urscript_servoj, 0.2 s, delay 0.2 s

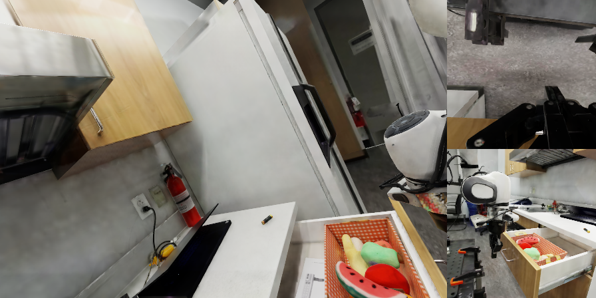R joints 4 5 -9 -170 -13 169 1, 279 -22 -93, -11 -5 -99, -12 99 -3, 0. Camera 361 455 378, 63 -77 -8, -72 -54 -44
servoj([0.0632, 0.0814, -0.1528, -2.9739, -0.2232, 2.9533, 0.0208])
rq_move(255)

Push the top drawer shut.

servoj([0.0944, 0.2224, -0.1785, -2.9299, -0.2414, 3.0751, 0.0738])
